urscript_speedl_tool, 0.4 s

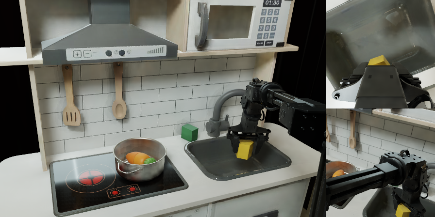R 214 373 651, 0 99 14, 100 1 -4, 38. Camera 418, 1 39 92, 100 -4 0

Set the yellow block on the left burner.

speedl(in_tool([-0.057, -0.087, -0.058, 0.05, 0.02, -0.38]), a=5)
rq_move(255)
